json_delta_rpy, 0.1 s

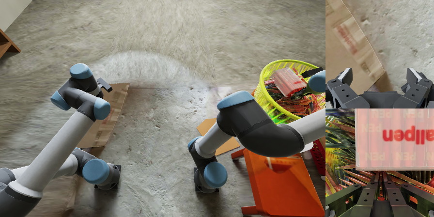R 383 -745 377, 18 6 -98, 31 -95 0, 4. L 323 309 318, -1 0 -100, -66 -75 1, 85. Camera -121 -40 1077, 51 1 -86, 3 -100 0

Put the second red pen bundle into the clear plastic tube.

{"right": {"position": {"x": -3.9, "y": -1.3, "z": 2.3}, "grip": 0.23}}
